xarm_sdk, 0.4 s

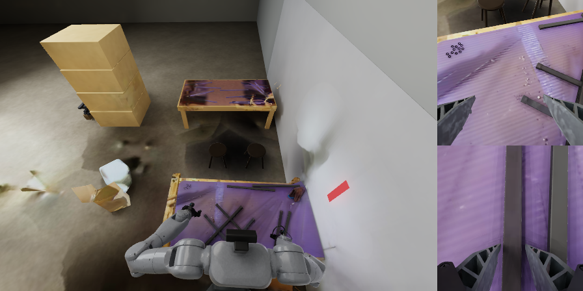R 227 -378 17, 32 -12 -94, -34 -94 0, 28. L 354 287 230, 54 -17 -83, -28 -96 2, 83. Camera -58 67 1539, 63 4 -78, 5 -100 -1
right.set_servo_cartesian([227.1, -378.2, 17.3, 180.0, -20.1, -20.1])
right.set_gripper_position(292)
left.set_servo_cartesian([354.5, 287.3, 230.3, 178.7, -34.3, -15.6])
left.set_gripper_position(849)

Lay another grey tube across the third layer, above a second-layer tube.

right.set_servo_cartesian([227.9, -377.5, 24.1, 180.2, -20.0, -20.0])
right.set_gripper_position(0)
left.set_gripper_position(850)
